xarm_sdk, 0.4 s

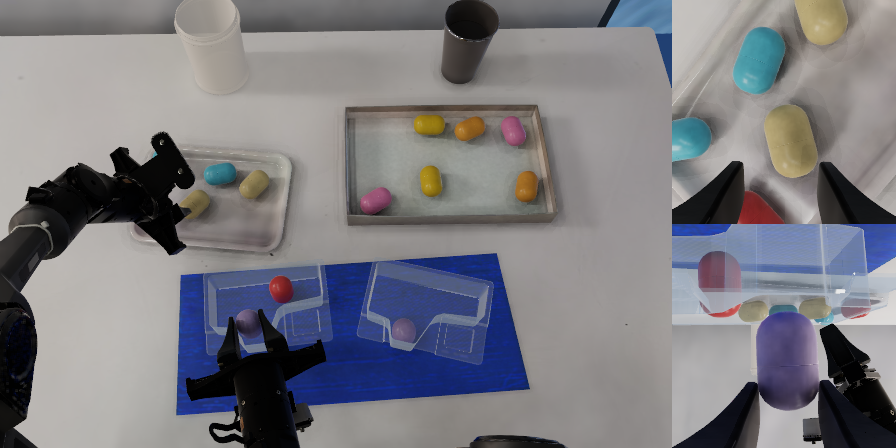R 212 120 112, 87 26 -41, -28 96 1, 31. L 414 248 68, 43 -24 -87, -81 -53 -26, 39. Camera 9 1 855, 42 1 -91, 0 -100 -1
right.set_servo_cartesian([212.3, 119.9, 112.5, 178.6, 65.9, -165.0])
right.set_gripper_position(260)
left.set_servo_cartesian([413.7, 248.4, 68.5, -163.4, -24.9, -64.1])
left.set_gripper_position(336)

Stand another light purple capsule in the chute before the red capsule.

right.set_servo_cartesian([212.4, 121.8, 81.4, 176.0, 65.7, -166.3])
right.set_gripper_position(221)
left.set_servo_cartesian([415.7, 247.3, 37.2, -163.4, -24.9, -64.5])
left.set_gripper_position(332)
